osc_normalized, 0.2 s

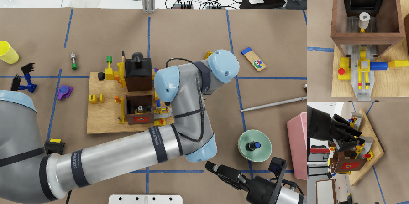R 208 -195 175, 47 77 -43, -22 -36 -90, 27. L 421 -111 97, -1 24 -97, 100 6 0, 36. Camera 187 -18 796, 35 -1 -94, 0 -100 1

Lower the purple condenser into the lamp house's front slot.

[0.000, 0.000, 0.000, 0.000, 0.000, 0.000, 0.38, 0.005, 0.146, 0.222, -0.047, -0.091, 0.084, 0.17]
